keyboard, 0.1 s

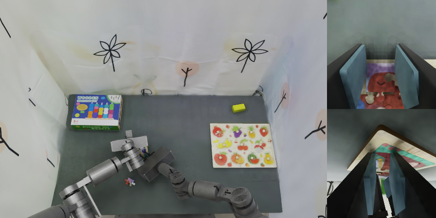R -107 1272 429, -49 70 52, -73 -1 -68, 13. L -173 1270 501, -8 90 42, 99 1 17, 28. Camera 1295, -2 88 47, 100 2 0

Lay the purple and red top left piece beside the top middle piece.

L> f1 w1 x1
